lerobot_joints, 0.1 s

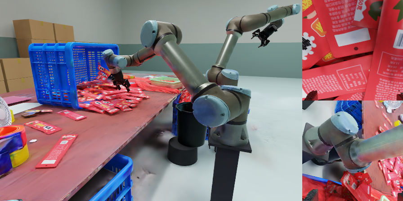R joints -45 -67 50 -19 -90 -61, -178 -669 845, 58 58 -57, 69 1 72, 88. L joints 62 -40 60 -117 -116 74, 731 -70 490, -11 -44 -89, 97 -23 0, 87. Camera 62 1084 790, 35 -90 -28, -93 -36 0
{"right_j1.pos": -45.1, "right_j2.pos": -67.0, "right_j3.pos": 50.4, "right_j4.pos": -19.1, "right_j5.pos": -90.3, "right_j6.pos": -60.7, "right_grip.pos": 100, "left_j1.pos": 61.7, "left_j2.pos": -39.9, "left_j3.pos": 59.8, "left_j4.pos": -117.3, "left_j5.pos": -116.4, "left_j6.pos": 74.4, "left_grip.pos": 99}

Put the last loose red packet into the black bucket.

{"right_j1.pos": -45.1, "right_j2.pos": -67.0, "right_j3.pos": 50.4, "right_j4.pos": -19.1, "right_j5.pos": -90.3, "right_j6.pos": -60.7, "right_grip.pos": 100, "left_j1.pos": 67.1, "left_j2.pos": -34.4, "left_j3.pos": 51.7, "left_j4.pos": -115.4, "left_j5.pos": -120.1, "left_j6.pos": 83.3, "left_grip.pos": 100}
